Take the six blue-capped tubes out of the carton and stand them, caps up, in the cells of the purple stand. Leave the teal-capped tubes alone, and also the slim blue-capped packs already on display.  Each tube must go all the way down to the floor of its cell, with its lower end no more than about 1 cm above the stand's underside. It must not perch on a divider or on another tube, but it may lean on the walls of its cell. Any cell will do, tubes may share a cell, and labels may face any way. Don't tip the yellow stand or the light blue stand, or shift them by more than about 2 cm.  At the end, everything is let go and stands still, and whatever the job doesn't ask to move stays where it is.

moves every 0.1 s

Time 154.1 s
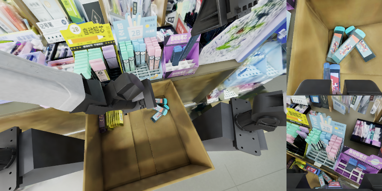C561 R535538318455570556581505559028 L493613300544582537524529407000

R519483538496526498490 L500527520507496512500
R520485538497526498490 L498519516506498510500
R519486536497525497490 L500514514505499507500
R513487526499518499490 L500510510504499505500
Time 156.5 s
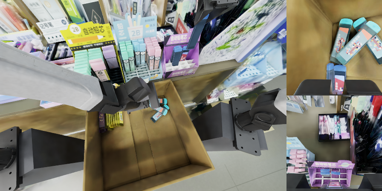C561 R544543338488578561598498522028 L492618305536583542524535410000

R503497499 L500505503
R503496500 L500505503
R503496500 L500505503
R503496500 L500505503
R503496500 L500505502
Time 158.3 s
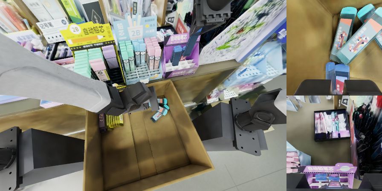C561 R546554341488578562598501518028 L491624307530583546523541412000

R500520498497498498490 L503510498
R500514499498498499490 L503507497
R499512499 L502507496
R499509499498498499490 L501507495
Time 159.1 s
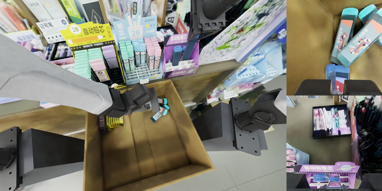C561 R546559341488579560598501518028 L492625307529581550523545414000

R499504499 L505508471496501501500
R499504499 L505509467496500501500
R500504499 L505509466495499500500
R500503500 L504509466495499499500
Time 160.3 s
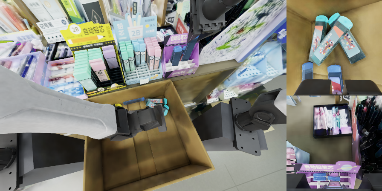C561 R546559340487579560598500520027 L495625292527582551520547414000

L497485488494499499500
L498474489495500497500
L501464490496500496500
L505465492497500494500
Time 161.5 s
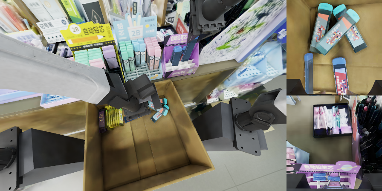C561 R546560340488580559598500520027 L491619293527595516525509404045

L510494494489500493500
L506499493493500496500
L504502494495500497500
L502506496496499498500
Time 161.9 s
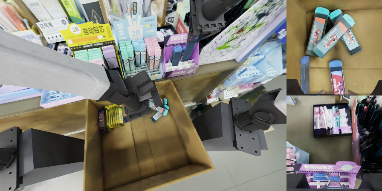C561 R546560340488580559598500520027 L492619292530595510525503403046

L502508497497499498500
L501507498497499498500
L500504498
L499502497
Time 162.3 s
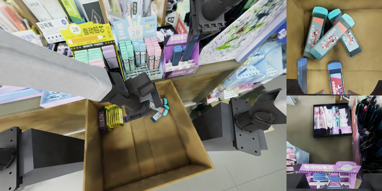C561 R546560340488580559598500520027 L493620292531595510524502403046

L499501498
L498501498
L498501498
L498501498
L498501498
L498501498
L498501498
L498501498
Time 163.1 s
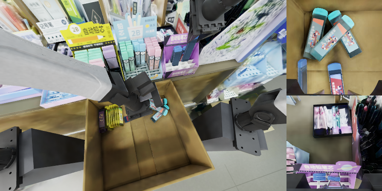C561 R546560340488580559598500520027 L493620292532594509524501403046

L497501498
L497502498
L497502497
L497501498
L496502498
L496502498
L496502498
R500504500 L494506496499492501500
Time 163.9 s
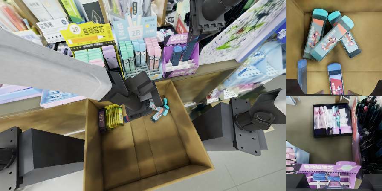C561 R546560340488580559598500520027 L493620292533594508524500403046

R499507500 L493510495499485501500
R500507499 L492509495500486502500
R499506499 L493510496500490503500
R499506499 L494511499501494503500
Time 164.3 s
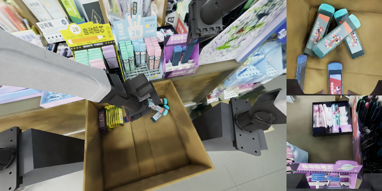C561 R546562340488580559598500520027 L493622291533594510535498406046

R499506499 L495511499501497502500
R499506499 L495511499501498502500
R498505499 L495511498
R498505499 L494513498501499503500
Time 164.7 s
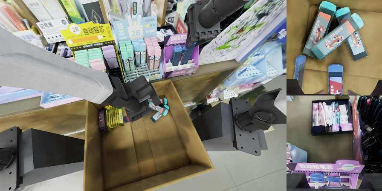C561 R546565340488580559598500520027 L493625291533594511537498407046

R498503499 L493511498501499503500
R498501499 L493507498501499503500
R498500499 L495504499
R498499499 L496503499
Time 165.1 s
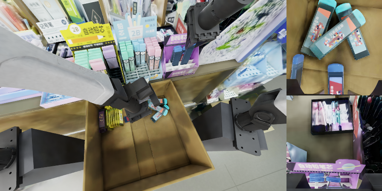C561 R546566340488580559598500520027 L493627291532594510537498407046

R498499499 L496503499
R498499499 L496503499
R498499499 L496503499
R498499499 L496503499
R498498499 L496502499
R498499499 L497502498
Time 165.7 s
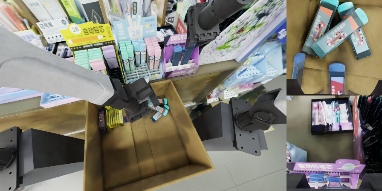C561 R546566340488580559598500520027 L492627291531594512538499407046

R498499500 L498501498
L498501498
R499498500 L498501497
R499498500 L499501497
R498498500 L499501498
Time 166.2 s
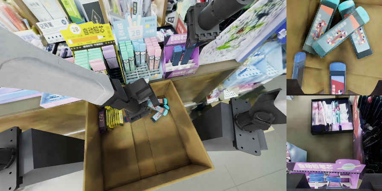C561 R546566340488580559598500520027 L492627291530594512538500407046

R498498500 L500500498
R498498500 L500500498
R498498500 L500500498
R499499500 L500500498
L500500498
L500500498
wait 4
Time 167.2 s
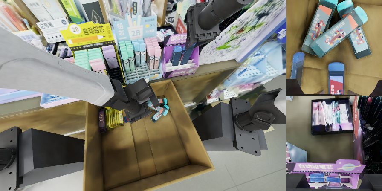C561 R546566340488580559598500520027 L492627291530594512538500407046

R500504500 L499500500500500500471
R500509500 L499500500500500500471
R500514499 L499500500500500500486
R501515498 L500500499500500500491
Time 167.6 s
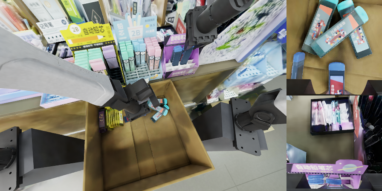C561 R546569340488579560598501519027 L492627291530595512538500407027

R501514498 L500500499500500500491
R500512499 L500500499500500500491
R500507499
R500504499
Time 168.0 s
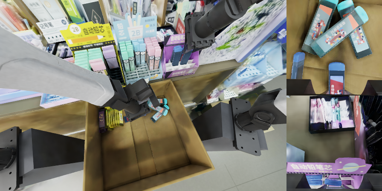C561 R546572340488579560598501519027 L492627291530595512538500407027

R500503499500500499514
R499502500500499499509
R499502499500499499505
R499502499499499499495
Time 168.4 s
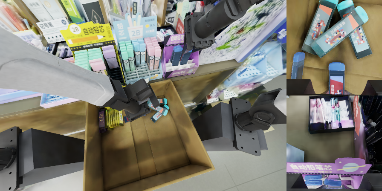C561 R546572340488579560598500519032 L492627291530595513538500407027

R499502499
R499502499
R499502499
R499502499
R498491499 L501488500
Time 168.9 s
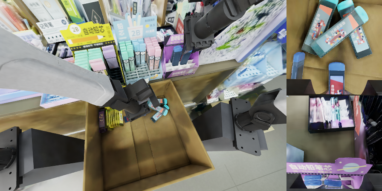C561 R546573340489580559598500519033 L492627291530595513538500407027

R497480498 L502475501
R493469499502498501500 L504460501501503493490
R488461502505497504500 L511445503503505485490
R486464493507491507507 L515434506505507477490
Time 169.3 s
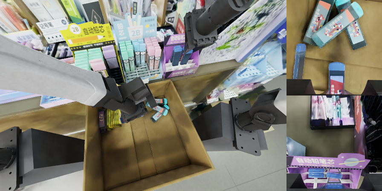C561 R546568337489581557598498522035 L489621289532594512537499407027

R485467483509486509507 L518430507506509474490
R488472483508486509500 L515444506504508479490
R489479475507483508505 L510449506504509480490
R489487469505479507505 L508450506505510478490
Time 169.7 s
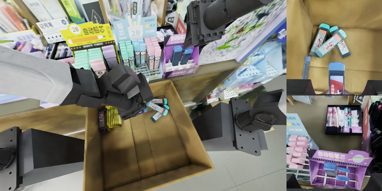C561 R542560333476575562595504532042 L492608288550585513531496405027

R486486463506475507508 L508445504505511475490
R485483463507474509505 L511440504506512472490
R484484463507474509508 L511441503506512472490
R484487463507474508505 L508446501506512473490
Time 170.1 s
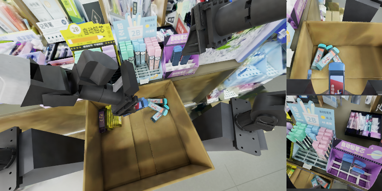C561 R537556321452566558582509557053 L494593289574566511521493402027

R483490464507474507505 L507450500506512474490
R483492465507474507500 L506451499506513474490
R482493466508474507500 L506451499506513474490
R482494466508473508500 L506450499507513474490
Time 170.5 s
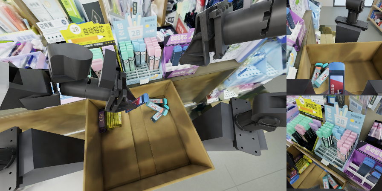C561 R531553310433557548563510577055 L496582289590543506510494401027

R481496467508473508500 L504455498506511477490
R481498467508473507500 L503459497505510481490
R481499467508473506500 L501466497504508485490
R481500467508473507500 L501470499503506488490
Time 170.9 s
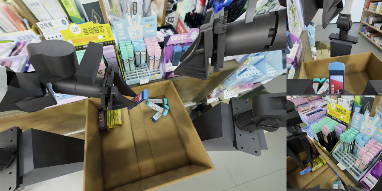C561 R524552301418547532541508591055 L497575287596527500501497400027

R480500468508473507500 L500473501503504490490
R480502468508473507500 L500475503503503492490
R477505472507477506500 L500478504503502493490
R475511475506480503500 L500479504503501494490
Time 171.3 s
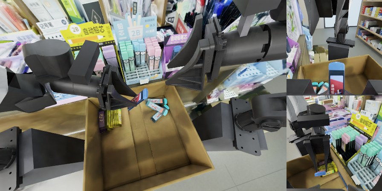C561 R517552294409537517520505598055 L497573286597523497498497400027

R474517481504486501500 L500480505503501495490
R476518486503490500500 L500481505503500496490
R480517491502494499500 L501481506503500495490
R489512494501496499500 L500481506503500495490
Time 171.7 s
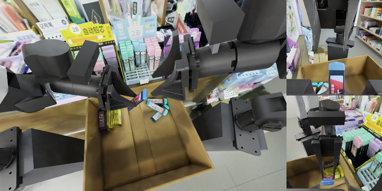C561 R507557289407535507508502600055 L497573286597523497497496400027

R491509496501497499500 L500481506503500495490
R490506497502497500500 L500481506503500496490
R489507497502497500500 L501481506504500496490
R491505497502498501500 L501481506504500495490
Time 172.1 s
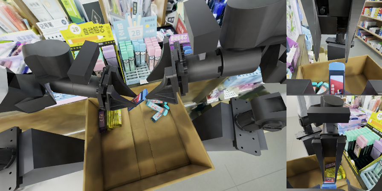C561 R503560288407536505506502600055 L497573286597523497497496400027

R494502498 L501480507504500495490
R495503498 L501480507504500495490
R495505499501498500500 L501480507504500495490
R495505499 L501481506504500495490
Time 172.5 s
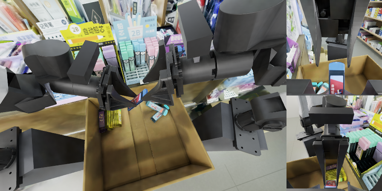C561 R501561287406535504504502600055 L497573286597523497497496400027

R496504499 L501481507504500495490
R496502499 L501481506504500495490
R497501499 L501481506504500496490
L500481506504500496490
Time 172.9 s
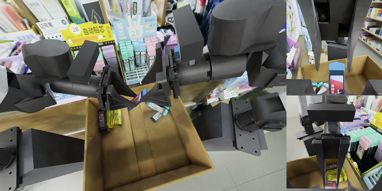C561 R500562287406535503504502600055 L497573286597523497497496400027

L500481507504500496490
R499498500 L501480507504500495490
L501480507504500495490
L501480507504500495490
L501480507504500495490
L501480507504500495490
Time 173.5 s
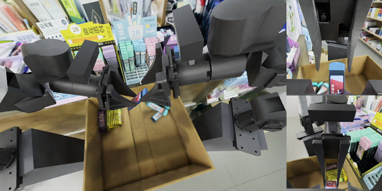C561 R500562287406535503504501600055 L497573286597522497498496400027

L501482506504500496490
L502486504503500497490
L503491502502501498490
L503494502
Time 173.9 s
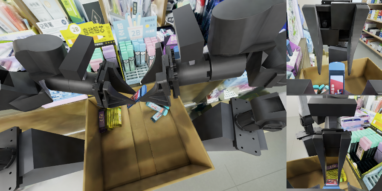C561 R500562287406535503504501600055 L497570287598520497497498400027

L503494503
L503494503
L503494503
L503494503
L503494504
L503494503
L503494504
L503494503
L503494503
R499499497 L503494504
R498499494500501501500 L503494504
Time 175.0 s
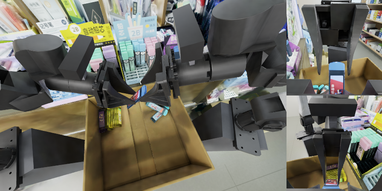C561 R500561287406534503503500600055 L497570287598520497497497400027

R498499494 L503494503
R499500498 L503494503
R501502502499503500500 L503494503
R501502503 L503494503
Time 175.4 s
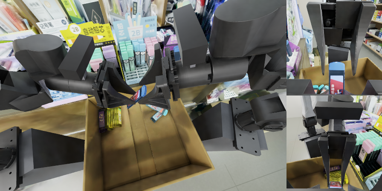C561 R499560285406533502502500600055 L497570287598520497497497400027

R501503503 L503494503
R502505503 L503494504
R502505503498502499500 L503494503
R502505502498502498500 L502495503
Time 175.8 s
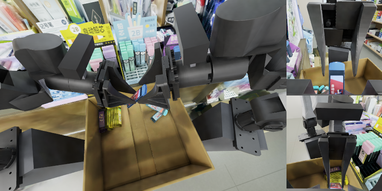C561 R499560285405532502502500600055 L497569287598520497497498400027

R503506502498502498500 L502496502
R502505502499502498500 L502496502
R502505502499502498500 L502496502
R503505503499502498500 L502496502
R503505503499502499500 L502496502
R502504502498502499500 L501496502
R503505502498502498500 L501498501
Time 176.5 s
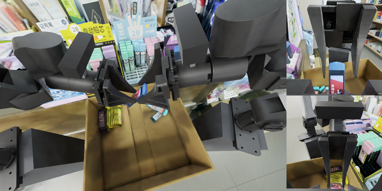C561 R499560285405532502502500600055 L497569287598520497497498400027

R503505502499502498500
R503505502
R503505503
R504503504499502498500
R506502506500502498500
R506501505
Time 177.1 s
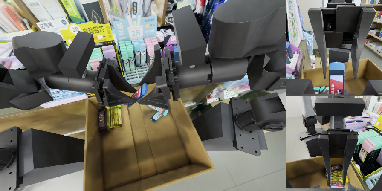C561 R499561285406534502502500600055 L497569288598519497497499400027

R504498505
R503496505
R502495504
R502494504
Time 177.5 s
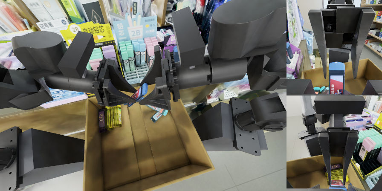C561 R500562285406535502502500600055 L497569288598519497497499400027

R501494504
R501493504
R501493504
R501493504
R501493504
R501493504
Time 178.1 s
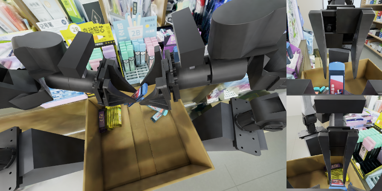C561 R500562285406535502502500600055 L497568288598519497497499400027

R500493504
R500493504
R499495504
R499496504
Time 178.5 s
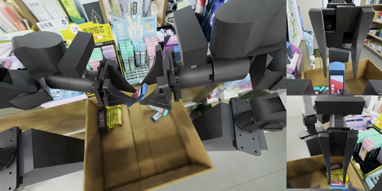C561 R500561285406535502502500600055 L497568288598519497497499400027

R499495504
R499495504
R499495504
R499495503
R499495503
R499495503
R499496503
R499496503
R498495502
R497495501500500503500
R497495501500500503463
R498496501500500502463
R499499501500500501477
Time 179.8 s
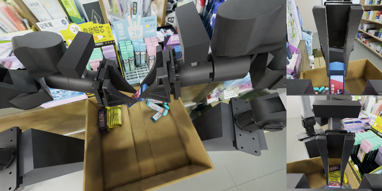C561 R500560286406533503503499600028 L497568287598519496496499400027

R499500499500499501491
R499500499500500500492 L500500502
R499500499500500500491
L500500502500499500517
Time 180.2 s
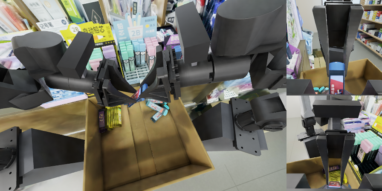C561 R500560286406533503503499600028 L497568287598519496496499400029

L500500501500499500517
R499499498 L500500501500499500513
hold
hold
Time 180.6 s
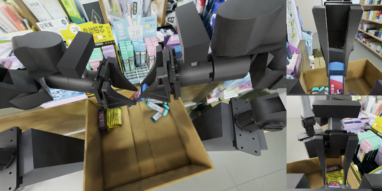C561 R500560286406533503503499600028 L497568287598519496496499400044

hold
hold
R510489500499503499490 L489504502502496505500
R521479501498507497490 L478509502505494510500
R518472503498508500490 L479508502506494509500
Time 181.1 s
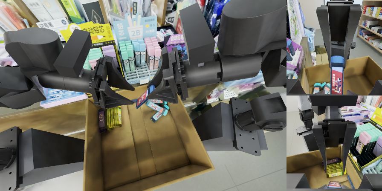C561 R505560286408540506506500600027 L495567288597524500500501400044

R514462509497512503490 L483517503508493512492
R518466514496517499490 L485532503507491518492
R524470521494521496490 L490539504509489522490
R523467526494524498490 L496534506512489521494
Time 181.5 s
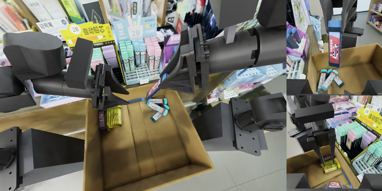C561 R513552289413546517521502598027 L491575288591540510507508401028

R522466529494526499490 L501529511513488520489
R523468532493527498490 L503530515513486521495
R524470533493528498490 L500537515512485523489
R524471532494528498490 L497541514512486524495
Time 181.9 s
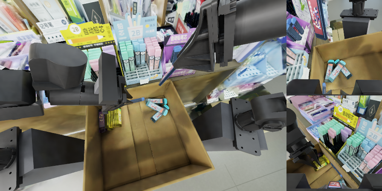C561 R522543297423553535545506589027 L493581290580555525515522404012

R523475532494527497490 L496541516512486524491
R522480533493527496490 L496541518512486524500
R521484534493527496490 L495543520512486524493
R521486534493526496490 L494545522512486524500
